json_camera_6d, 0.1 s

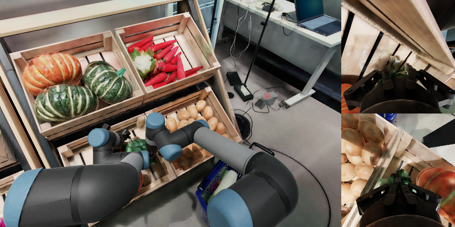R -92 212 1039, -11 64 76, -49 62 -61, 1. L -235 151 1085, 17 20 96, 50 -86 9, 49. Camera 1459, 0 -69 -73
{"right": {"position": [-0.092, 0.212, 1.039], "rotation": [0.862, 0.442, -0.248, -0.494, 0.624, -0.606], "gripper": 0.001}, "left": {"position": [-0.235, 0.151, 1.085], "rotation": [-0.852, -0.463, 0.245, 0.496, -0.863, 0.095], "gripper": 0.049}}

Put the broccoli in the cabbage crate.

{"right": {"position": [-0.099, 0.212, 1.039], "rotation": [0.862, 0.448, -0.235, -0.490, 0.624, -0.608], "gripper": 0.000}, "left": {"position": [-0.232, 0.155, 1.088], "rotation": [-0.850, -0.460, 0.258, 0.497, -0.863, 0.097], "gripper": 0.049}}
